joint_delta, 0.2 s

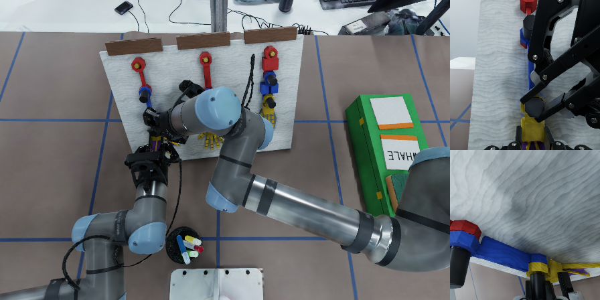R joints 29 -34 70 -43 106 106, 493 170 161, 20 61 -77, -34 -69 -64, 21. L joints -12 -114 -96 -108 -29 -87, 485 175 112, 92 10 -37, 11 -99 0, 30. Camera 199 -14 797, 34 -2 -94, -1 -100 2

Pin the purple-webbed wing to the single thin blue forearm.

R500500500500500500513 L500500500500500500514
